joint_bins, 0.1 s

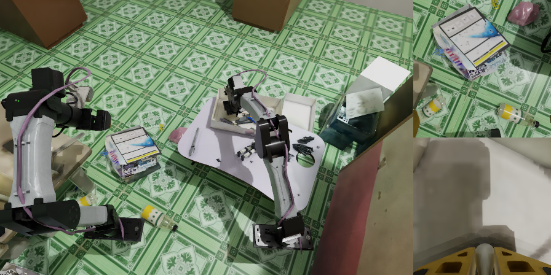R joints 18 148 129 -46 0 0, 566 -129 23, 39 13 -91, 30 -95 -1, 13. L joints 12 77 97 -83 6 11, 274 351 310, 45 -2 -89, -2 -100 1, 94. Camera -127 -47 896, 52 3 -85, 5 -100 -1

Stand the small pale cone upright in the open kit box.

128 128 128 128 128 128 0 128 128 128 128 128 128 255
